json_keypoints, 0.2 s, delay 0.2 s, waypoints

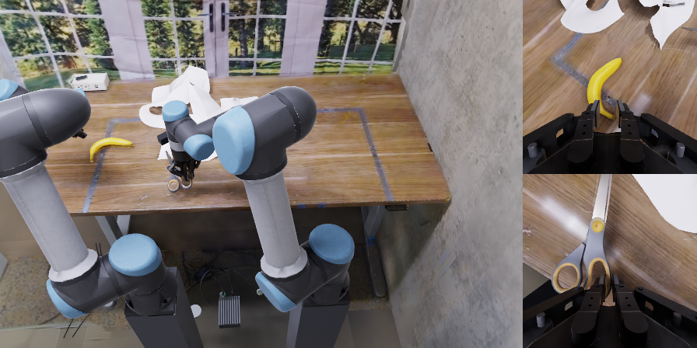R 385 157 74, 0 0 -100, 57 -82 0, 9. L 550 537 144, 29 -41 -87, -81 -58 0, 23. Camera -543 -37 1143, 65 -4 -76, -6 -100 0
{"right": {"points": [385.0, 157.1, 194.0, 376.6, 168.8, 74.0, 393.0, 145.2, 74.0]}, "left": {"points": [514.8, 585.5, 247.8, 531.9, 524.0, 143.9, 567.3, 549.4, 143.8]}}

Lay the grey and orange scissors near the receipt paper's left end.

{"right": {"points": [366.6, 199.7, 169.4, 361.0, 208.2, 49.4, 372.0, 191.1, 49.4]}, "left": {"points": [514.1, 585.4, 248.1, 531.7, 524.1, 144.1, 567.3, 549.7, 144.3]}}
